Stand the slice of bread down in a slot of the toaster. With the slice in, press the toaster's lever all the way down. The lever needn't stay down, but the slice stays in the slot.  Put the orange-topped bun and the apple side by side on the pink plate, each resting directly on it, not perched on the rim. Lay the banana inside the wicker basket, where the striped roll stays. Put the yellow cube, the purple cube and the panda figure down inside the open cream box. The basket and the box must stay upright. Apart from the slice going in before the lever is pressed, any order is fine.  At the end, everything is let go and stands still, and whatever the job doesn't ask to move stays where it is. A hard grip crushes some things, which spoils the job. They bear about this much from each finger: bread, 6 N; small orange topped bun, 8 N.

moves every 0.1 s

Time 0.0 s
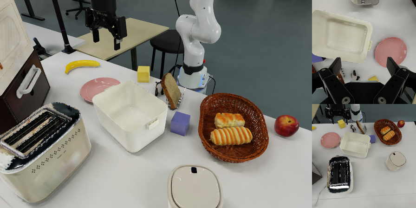C540 R460576413493600496418496557089e543521507

R506505504499499499500
R513511508497498497500
R522518514495497495500
R530522521493496494500
R535524526491495493467
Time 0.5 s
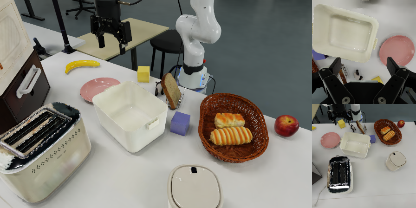C540 R465582415498600492417502555089e546520510

R538524530490495493467
R539525531490495494469
R539526531490495494485
R540526530490495494500
R539526529489495494500
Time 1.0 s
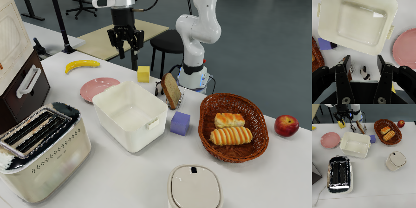C540 R478593423508598483415516550056e556518521

R539526528489495494500
R539526528489495494500
R540526527489495495500
R540526526488495495500
R540526525488495495500
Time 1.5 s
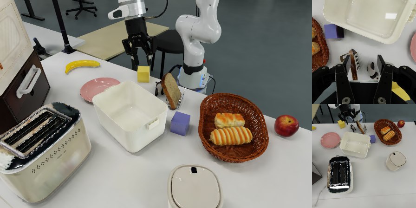C540 R490603432518595473414528543056e564519532

R540525525488495495500
R537523524488495495500
R534520521489496496500
R529516517490496497500
R524512513491497498500
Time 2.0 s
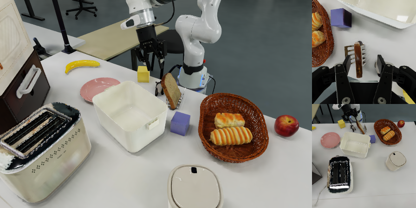C540 R501612439525590466415537536056e570522541

R520509510492498498500
R517507508493498498500
R514505506494498499500
R510503504494498499500
R509502503495499500500
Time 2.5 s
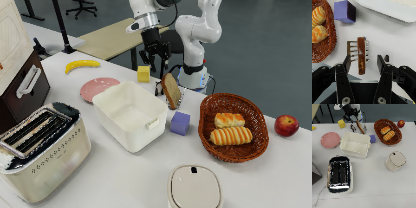C540 R507616443528588462415542532056e573524546

R509502502495499500500
R509502502495499499500
R510502503495499499500
R507500502495499500500
R505499500495499500500
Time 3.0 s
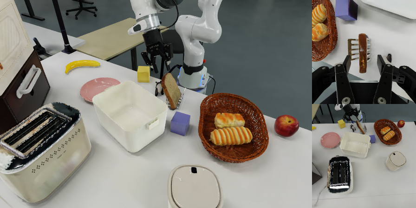C540 R509618444530587460415543531056e574525548

R504497499496499500500
R503497498496499500500
R503497498497499500500
R503497498497499500500
R502498499
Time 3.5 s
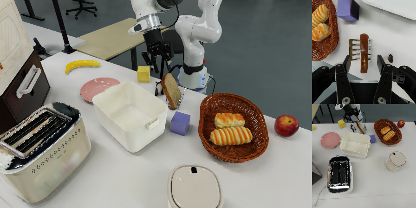C540 R509618444530586459415544530056e574525549

hold
hold
hold
hold
hold
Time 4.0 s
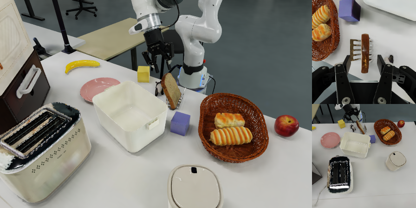C540 R510617444530585457415544528056e575526550

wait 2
R503508499
R507515497
R510521496
R511525496
R509523497
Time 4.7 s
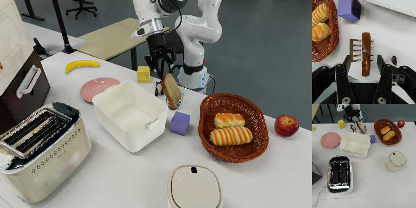C540 R512622443530585457415545528056e574526550

R507520497
R505516497
R503513497
R502511497
R501510497
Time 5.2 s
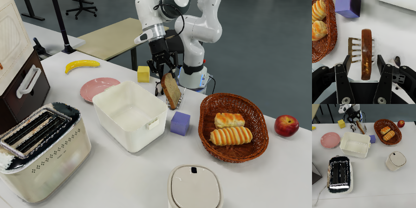C540 R515627443530585456415545528056e573525550

R501508497
R501507498
R500506498501500501462
R500505498501500501462
R500504498501500500464
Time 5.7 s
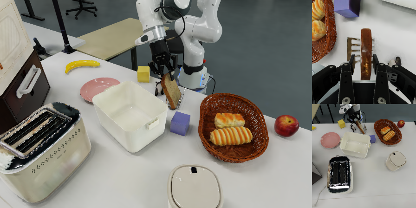C540 R515628442530585456415544529031e573525550

R500503498501500500481e502497491
R499503498e502497491
R498503499
R497503501
R496502501
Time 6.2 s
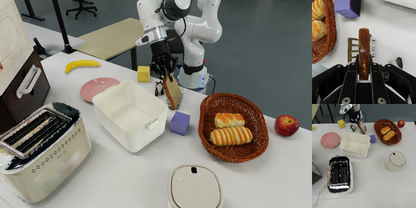C540 R516629442529585456415544529019e573525549

R497501501
R498501500
hold
hold
R499497499
